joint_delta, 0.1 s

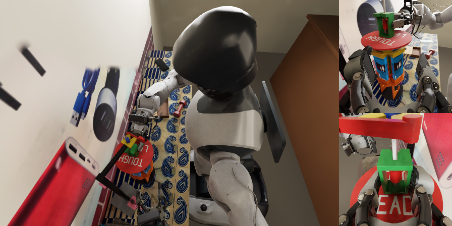R joints -33 -53 30 -117 -24 -16 20, 346 116 394, 12 99 -3, 99 -12 -1, 48. L joints -4 21 31 -119 56 -44 59, 256 254 374, 37 -92 16, -93 -37 0, 68. Camera 168 380 1055, 5 -57 -82, -100 -9 0

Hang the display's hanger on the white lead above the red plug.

R497491501503494500491455 L500500500500500500500501
